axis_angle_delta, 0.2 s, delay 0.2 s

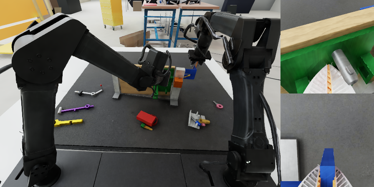R 499 -288 153, 20 -4 -98, -14 -99 1, 12. L 402 -99 162, 82 -39 -42, -44 -90 -1, 0. Camera -123 -2 487, 76 2 -65, 2 -100 0

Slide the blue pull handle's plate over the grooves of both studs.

right position: -0.1 2.3 3.6; rotation: 0.01 -0.61 0.79 5.8; gripper: 0.0
